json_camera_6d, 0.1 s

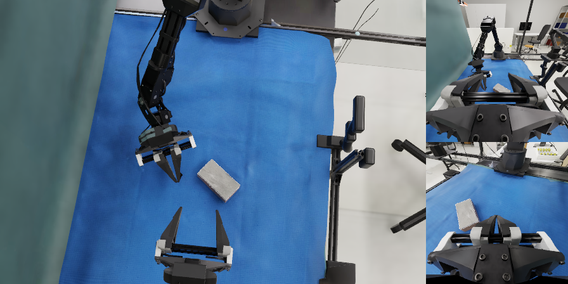R -97 89 1131, 31 93 21, -94 33 -8, 0. L -30 152 894, 9 -91 39, 100 9 -2, 69. Camera 1166, 0 -28 -96
{"right": {"position": [-0.097, 0.089, 1.131], "rotation": [0.147, 0.169, -0.975, -0.940, 0.329, -0.085], "gripper": 0.000}, "left": {"position": [-0.030, 0.152, 0.894], "rotation": [0.014, -0.394, -0.919, 0.996, 0.091, -0.024], "gripper": 0.069}}

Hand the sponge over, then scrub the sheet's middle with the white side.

{"right": {"position": [-0.091, 0.087, 1.126], "rotation": [0.177, 0.152, -0.972, -0.923, 0.370, -0.109], "gripper": 0.040}, "left": {"position": [-0.030, 0.152, 0.894], "rotation": [0.013, -0.393, -0.919, 0.996, 0.090, -0.024], "gripper": 0.069}}
